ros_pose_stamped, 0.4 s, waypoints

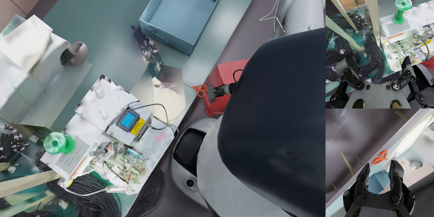R 142 -277 35, 64 29 -71, 34 72 60, 55. L 357 450 373, 76 -30 -57, -38 -92 -1, 121. Camera 227 76 975, 9 -15 -98, -86 -51 0
right_pose: {position: {x: 0.1421, y: -0.2766, z: 0.0353}, orientation: {x: 0.272, y: 0.884, z: 0.252, w: 0.283}}
right_gripper: {position: 0.0554}
left_pose: {position: {x: 0.3566, y: 0.4501, z: 0.3727}, orientation: {x: 0.870, y: -0.175, z: 0.454, w: 0.084}}
left_gripper: {position: 0.1206}

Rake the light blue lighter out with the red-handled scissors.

right_pose: {position: {x: 0.1313, y: -0.2749, z: 0.0261}, orientation: {x: 0.358, y: 0.810, z: 0.319, w: 0.338}}
right_gripper: {position: 0.0428}
